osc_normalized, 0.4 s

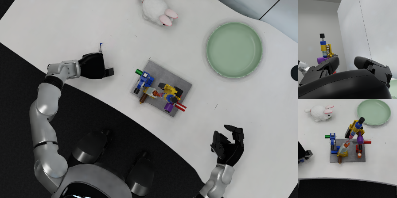R 349 -223 171, 47 78 41, 88 -44 -17, 28, tips -10 56 134, -11 93 132, -47 33 64. L 331 230 16, 14 5 -99, 41 -91 1, 26, tips 5 64 124, 8 99 131, 44 39 55. Camera 242 -26 1392, 6 4 -100, 50 -87 0

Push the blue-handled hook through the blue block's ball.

[0.000, 0.000, 0.000, 0.000, 0.000, 0.000, 0.27, 0.000, 0.000, 0.000, 0.000, 0.000, 0.000, 0.000, 0.000, 0.000, 0.008, 0.002, -0.034, 0.000, 0.000, 0.000, 0.52, 0.000, 0.000, 0.000, 0.000, 0.000, 0.000, 0.000, 0.000, 0.000]
